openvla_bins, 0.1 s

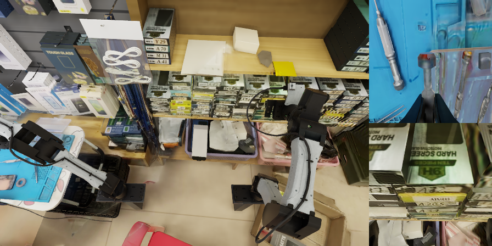R 368 -75 762, 4 -41 91, 100 2 -4, 98. L -742 91 871, -24 47 85, 9 -86 50, 10. Camera 874, -1 -52 -86

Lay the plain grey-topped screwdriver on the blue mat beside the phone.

128 128 128 128 128 128 255 123 138 124 127 124 124 10
